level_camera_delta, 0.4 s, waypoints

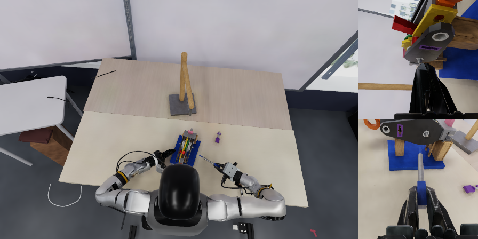R 199 963 289, -70 45 56, 52 -21 82, 10. L -7 955 358, 87 8 48, 1 98 -18, 0. Camera 1041, 2 87 49, 100 -2 0

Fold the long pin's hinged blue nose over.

R460492476504471496490 L502499498500500499500
